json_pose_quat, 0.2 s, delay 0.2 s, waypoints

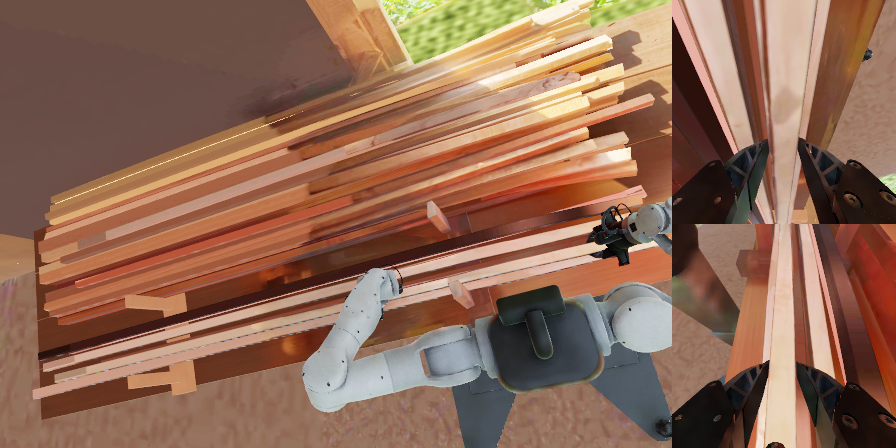R 203 -209 109, 0 56 -83, 100 0 -1, 31. L 212 447 113, -1 35 -94, -100 -1 1, 31. Camera 1 5 1708, 28 29 -92, -20 -92 -35
{"right": {"position": [0.203, -0.209, 0.109], "rotation": [0.210, -0.678, -0.674, -0.206], "gripper": 0.031}, "left": {"position": [0.212, 0.447, 0.113], "rotation": [0.122, -0.698, 0.694, 0.129], "gripper": 0.031}}

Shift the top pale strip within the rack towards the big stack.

{"right": {"position": [0.263, -0.209, 0.109], "rotation": [0.207, -0.676, -0.677, -0.206], "gripper": 0.000}, "left": {"position": [0.272, 0.447, 0.109], "rotation": [0.123, -0.698, 0.694, 0.124], "gripper": 0.000}}
